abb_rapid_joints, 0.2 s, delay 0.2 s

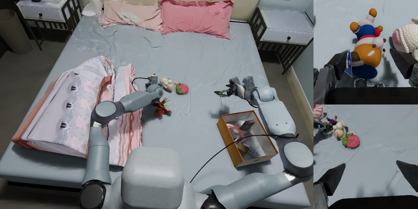R joints -114 -33 68 70 92 -22 -38, 685 -355 201, 62 46 -64, 60 -80 0, 96. L joints 151 79 -97 -55 -133 10 -46, 822 69 34, 76 9 -64, 12 -99 0, 72. Camera -95 -9 1115, 56 3 -83, 8 -100 2
T_ROB_R: MoveAbsJ [-114.0,-33.1,68.2,70.0,92.3,-22.2,-38.5], vmax, fine, tool0;
T_ROB_R: g_MoveTo 95.9;
T_ROB_L: MoveAbsJ [151.1,79.2,-97.2,-55.2,-133.3,9.8,-46.4], vmax, fine, tool0;
T_ROB_L: g_MoveTo 72.5;

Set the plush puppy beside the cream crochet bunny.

T_ROB_R: g_MoveTo 95.8;
T_ROB_L: MoveAbsJ [149.3,77.6,-97.8,-58.9,-134.1,9.5,-48.6], vmax, fine, tool0;
T_ROB_L: g_MoveTo 73.8;
